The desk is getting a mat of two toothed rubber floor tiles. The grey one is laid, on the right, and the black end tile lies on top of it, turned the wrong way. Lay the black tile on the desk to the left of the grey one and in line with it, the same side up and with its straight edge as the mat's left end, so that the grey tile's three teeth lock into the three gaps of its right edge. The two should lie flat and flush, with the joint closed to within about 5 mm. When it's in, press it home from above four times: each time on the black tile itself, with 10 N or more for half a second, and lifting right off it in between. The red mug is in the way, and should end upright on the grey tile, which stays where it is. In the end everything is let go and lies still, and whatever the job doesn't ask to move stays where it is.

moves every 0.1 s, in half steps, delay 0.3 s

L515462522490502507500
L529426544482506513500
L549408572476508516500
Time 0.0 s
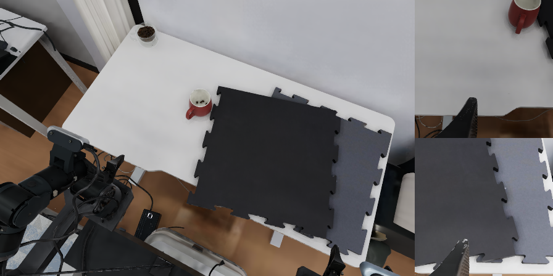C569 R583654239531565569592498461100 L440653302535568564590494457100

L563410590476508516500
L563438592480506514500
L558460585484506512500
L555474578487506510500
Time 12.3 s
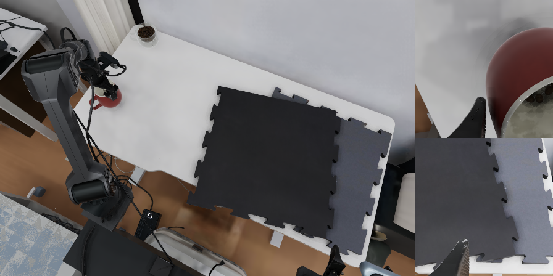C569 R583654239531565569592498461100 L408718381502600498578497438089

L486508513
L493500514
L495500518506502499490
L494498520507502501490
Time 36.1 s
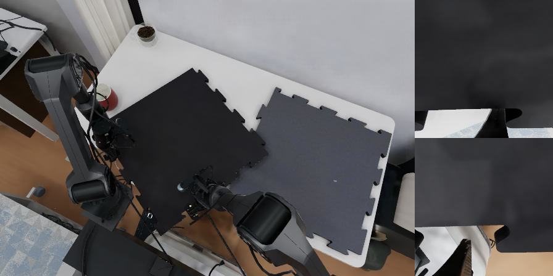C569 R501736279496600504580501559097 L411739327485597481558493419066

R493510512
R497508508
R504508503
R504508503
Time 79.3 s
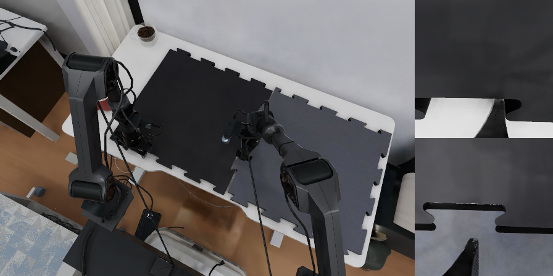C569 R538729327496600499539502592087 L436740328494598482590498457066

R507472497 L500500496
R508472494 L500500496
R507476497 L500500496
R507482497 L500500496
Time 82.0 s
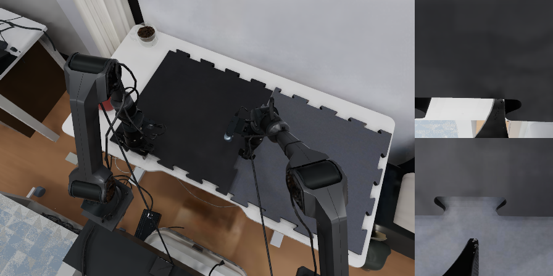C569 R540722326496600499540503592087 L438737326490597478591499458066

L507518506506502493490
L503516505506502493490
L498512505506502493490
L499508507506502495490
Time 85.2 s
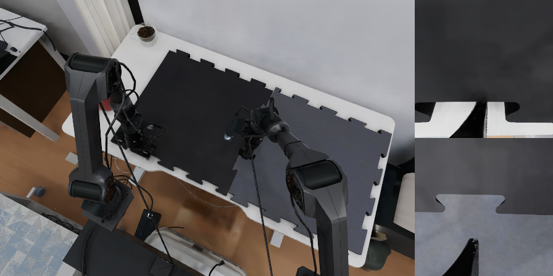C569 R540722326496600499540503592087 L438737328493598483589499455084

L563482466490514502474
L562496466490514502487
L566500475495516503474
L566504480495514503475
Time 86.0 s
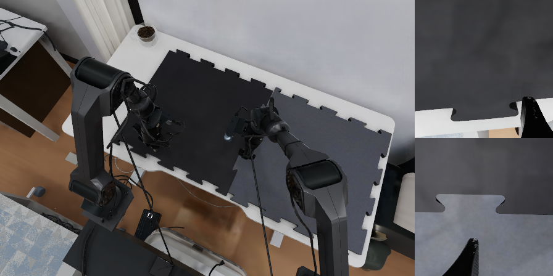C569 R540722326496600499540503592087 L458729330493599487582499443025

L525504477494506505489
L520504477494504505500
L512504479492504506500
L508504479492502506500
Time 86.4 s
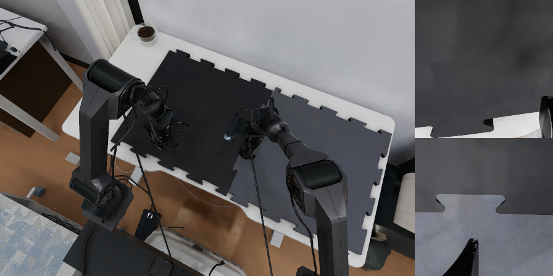C569 R540722326496600499540503592087 L464729329493599488580498440000

L508504479494502505500
L507504477494502505500
L507504477494502505500
L501502479494500505500
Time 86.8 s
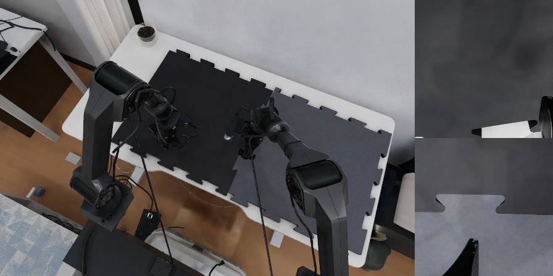C569 R540722326496600499540503592087 L468730329492599488579498438000

L495502480494500505500
L491502480494500505500
L489502481494500505500
L488502479494498505500
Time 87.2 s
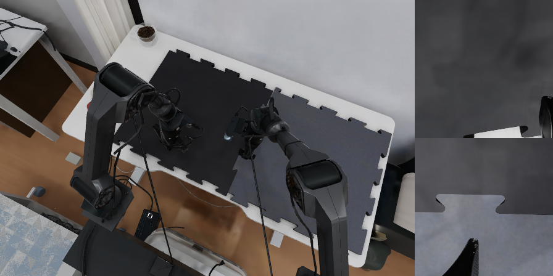C569 R540722326496600499540503592087 L470730329492599488578498437000

L488502479494498505500
L490500483494500505500
L490500485495500504500
L492500488
L495502494
L496500497
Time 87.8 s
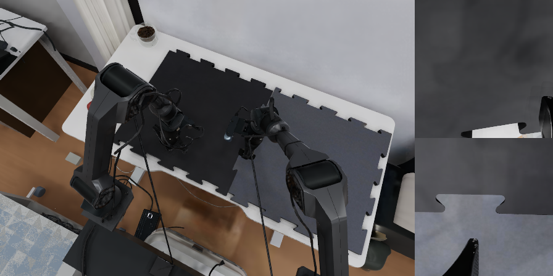C569 R540722326496600499540503592087 L470730327491599486578499437000

hold
hold
hold
hold
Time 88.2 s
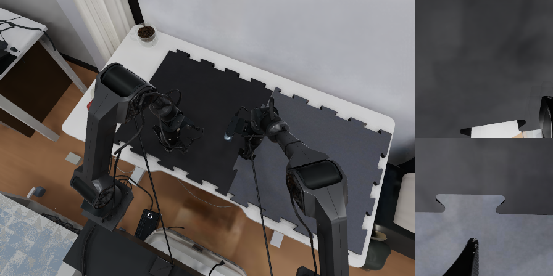C569 R540722326496600499540503592087 L469730327490599486578499437000

hold
L501516502
L501530502
L501530502
L504526505
L507524510
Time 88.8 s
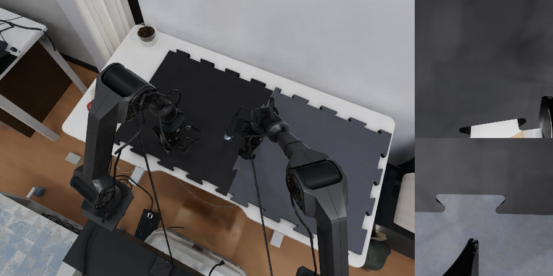C569 R540722326496600499540503592087 L468732325489598484578499438000

L508518512
L508518512
L509518514
L509520514
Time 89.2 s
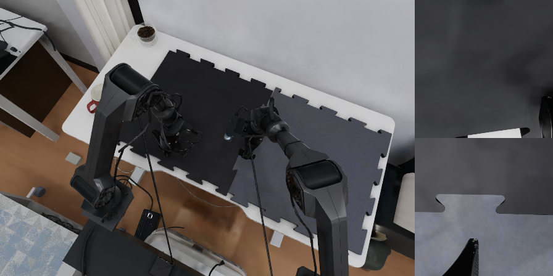C569 R540722326496600499540503592087 L468735324488598483579499438000

L509524514
L509530514
L509534514
L509534514
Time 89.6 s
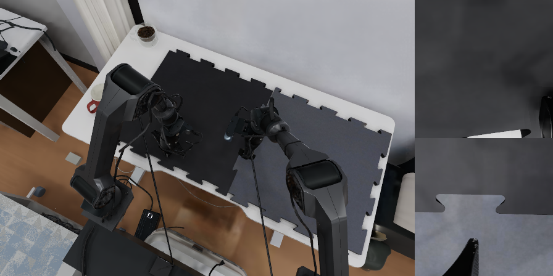C569 R540722326496600499540503592087 L468736324488598483579499438000

L509532514504502494500
L509532514504502494500
L510532513504502494500
L510532513504502494500
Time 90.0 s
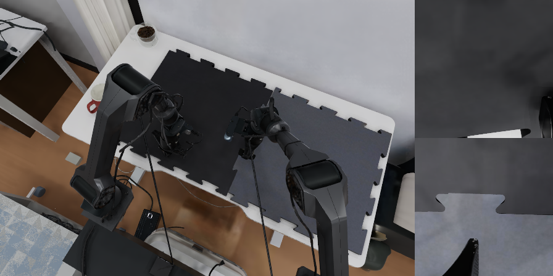C569 R540722326496600499540503592087 L468736324487598483579499438000

L510532513504502494500
L510534513504502494500
L510534513504502494500
L510532513504502494500
L510532513504502494500
L510534513504502494500
L510534513506502493500
L510532513506502493500
R516456501504508500500 L510498513506502493500
R532410502509518500500 L510464513506502493500
R541394498512524501500 L523466502504510494500
R541404494509524500500 L537470494505518496500
R540420486507522501500 L541482479502524499500
R530450484502514499500 L533488482502518499500
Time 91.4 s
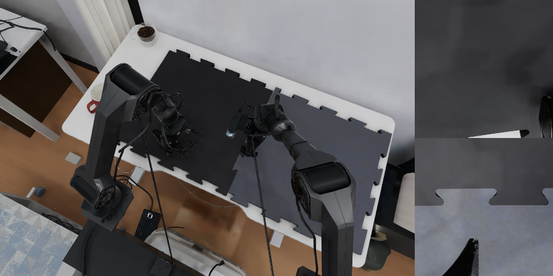C569 R542710327494600505545498589087 L469733326490598485578499437000

R532450483504514498500 L521502492501510497500
R534444479504516500500 L509512500
R537432476506520499500 L506522504
R531448481504516500500 L507520506
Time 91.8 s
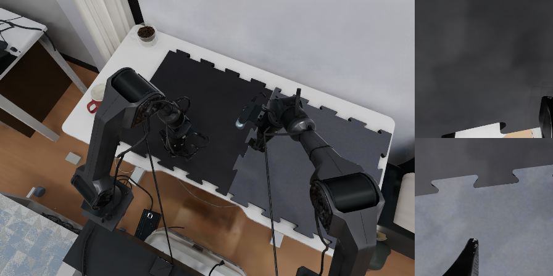C569 R547698326494599510554495584087 L474732322488598485571498430000

R532450478506516499500 L509518509
R535446472506518499500 L510518511
R540436468506520499500 L510518513
R533450476504516500500 L513514514
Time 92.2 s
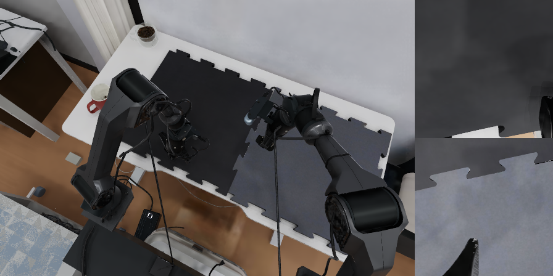C569 R551687324494599515561492579087 L473734321487598484571498430000

R532454469504518500500 L514514516505502496500
R535452461506520499500 L511518515
R539442455506522499500 L511520515
R531456468506516499500 L511520515505502496500
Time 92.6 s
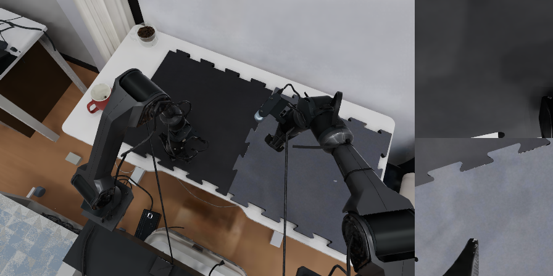C569 R556677320494598519567489573087 L473736320487598484571498430000

R532458465506518499500 L511526515505502496500
R534458455507520501500 L513530514505502496500
R540448448509522500500 L511534515505502496500
R532460460506518499500 L511534515505502496500
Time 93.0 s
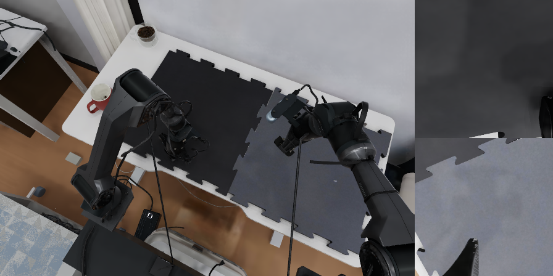C569 R560668315495597524574487566087 L473736320486598484571498430000

R530464457506518499500 L513534514504502494500
R532464447507520501500 L513534514504502494500
R536458436508524503500 L513534514506502493500
R529468453507520501500 L513534514506502493500
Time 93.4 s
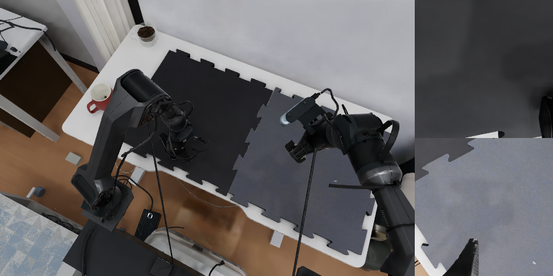C569 R565659308497595530580484557087 L473736320485598484571499430000

R527472450507520501500 L513534514506502493500
R530474442508522503500 L513534514506502493500
R533470429510526502500 L513534514506502493500
R525478446507520501500 L513534514505502491500
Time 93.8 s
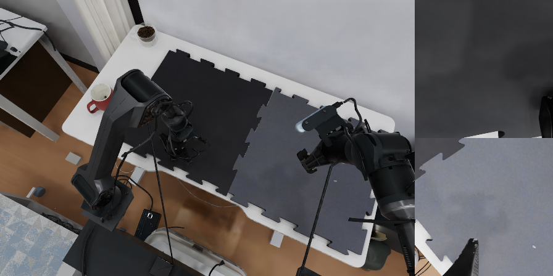C569 R569651300499593536586483548087 L473736320485598484571499430000

R524482444508522503500 L513534514505502491500
R526484434510524502500 L513534514505502491500
R529482422512528503500 L513534514505502491500
R524488442508520503500 L513534514505502491500
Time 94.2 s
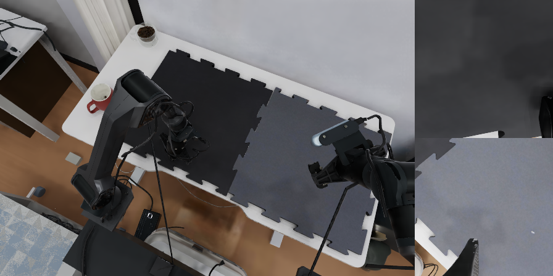C569 R573645289502591542592482535087 L473736320485598484571500430000

R521494441508522503500 L513510514505502491500
R519498433511524504500 L513486514505502491500
R520500422513528505500 L513466514506502493500
R521504417516530506500 L531468505504510494500
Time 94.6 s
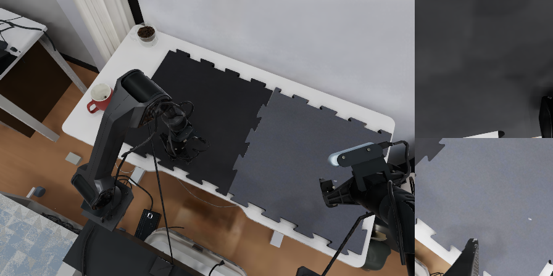C569 R576641279505588548595481524087 L473736320485598484571500430000

R521510417516532506500 L546474494502518495500
R518514425513530505500 L549484481501522497500
R518522425516532506500 L539500493503516496500
R517528423518534505500 L527516505503508496500
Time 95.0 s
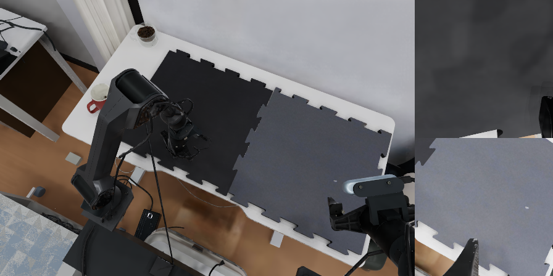C569 R579640265510582556598484506087 L476733320486598486568499427000

R515528438514530507500 L518520509
R513536439516530506500 L514524511
R512544437519532507500 L515524513504502494500
R508540452516526506500 L517520512504502494500
